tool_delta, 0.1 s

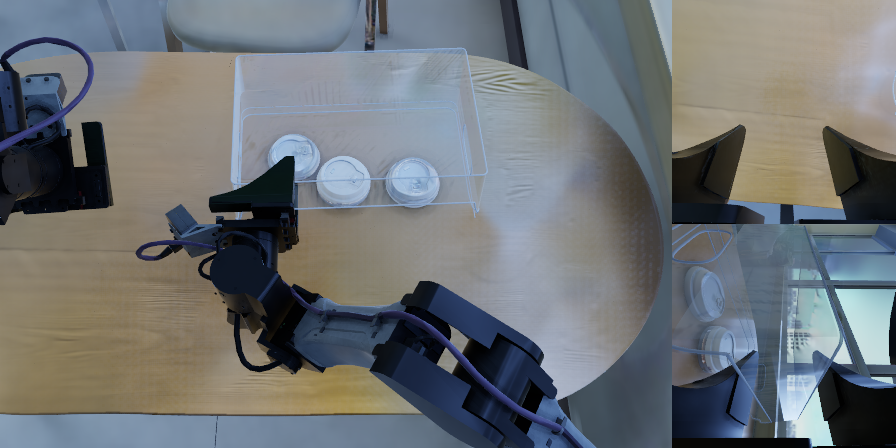R -66 720 416, -1 3 100, 0 -100 3, 60. L -341 715 391, -5 83 56, 100 0 8, 87. Camera 848, 0 90 44, 100 0 0

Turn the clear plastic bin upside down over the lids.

R501494500498500497459 L500500500500500500501
